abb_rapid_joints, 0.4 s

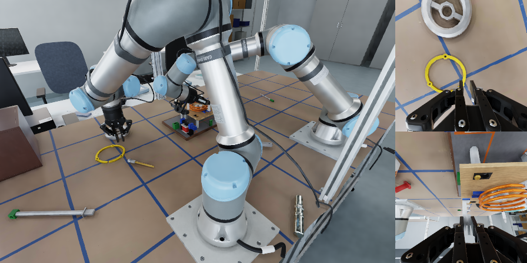R joints 133 -42 56 -56 -131 -28, 478 13 157, 2 -86 -50, 100 2 0, 18. L joints -67 -108 -108 -53 90 48, 557 466 78, 0 0 -100, -43 -90 0, 19. Camera -235 641 579, 66 -52 -54, -63 -78 -1
T_ROB_R: MoveAbsJ [133.0,-42.3,56.1,-55.6,-131.3,-27.6], vmax, fine, tool0;
T_ROB_R: g_MoveTo 18.4;
T_ROB_L: MoveAbsJ [-66.9,-108.3,-108.2,-52.8,89.9,47.9], vmax, fine, tool0;
T_ROB_L: g_MoveTo 19.2;

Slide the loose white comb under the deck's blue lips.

T_ROB_R: MoveAbsJ [132.9,-41.6,56.3,-56.6,-131.4,-27.7], vmax, fine, tool0;
T_ROB_R: g_MoveTo 0.2;
T_ROB_L: g_MoveTo 19.9;
